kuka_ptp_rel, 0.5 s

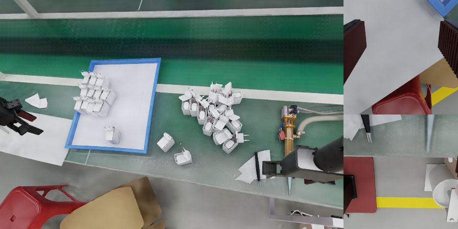R joints -69 62 126 -110 44 141 15, 447 -430 117, 0 3 -100, 0 -100 -3, 86. L joints 33 63 -77 -89 -53 126 -8, 498 401 152, 5 2 -100, -68 -74 -5, 58. Camera 330 -252 765, 37 24 -90, 17 -97 -18

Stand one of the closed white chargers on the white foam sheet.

L: PTP_REL {A1 -18.59, A2 3.24, A3 13.98, A4 29.84, A5 -0.33, A6 -12.19, A7 45.05}
L: GRIP(60.0)
